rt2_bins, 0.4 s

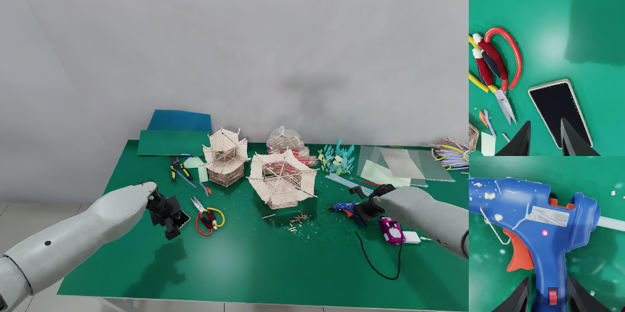R 638 -461 24, 15 5 -99, 34 -94 0, 35. L 581 283 122, 15 -17 -97, -44 87 -22, 27. Base. Camera 159 59 909, 69 0 -73, 0 -100 0

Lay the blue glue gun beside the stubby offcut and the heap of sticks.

0 125 120 144 126 129 126 255 128 128 128 128 128 128 177 128 128 128
